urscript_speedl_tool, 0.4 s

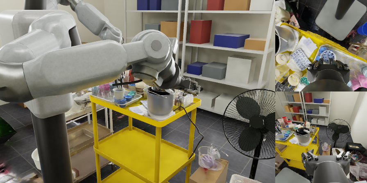R 147 263 707, 39 57 72, 89 -3 -45, 89. L -100 419 1226, 11 99 3, -96 10 25, 22. Camera 536, 0 34 94, 100 0 0

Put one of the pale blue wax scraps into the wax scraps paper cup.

speedl(in_tool([0.000, 0.000, 0.000, 0.00, 0.00, 0.00]), a=5) # right
rq_move(0) # right
speedl(in_tool([0.015, -0.043, -0.051, -0.17, 0.02, -0.30]), a=5) # left
rq_move(221) # left
